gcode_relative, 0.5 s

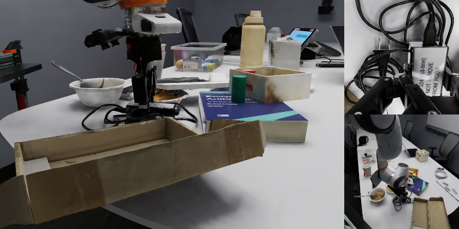R 475 -33 22, -1 3 -100, 18 98 3, 46. Camera 505 -665 210, 4 95 -30, 100 -4 0

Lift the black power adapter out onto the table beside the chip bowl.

G91 G1 X-25.9 Y6.4 Z-2.3 A0.3 B1.2 C0.1 S5.7
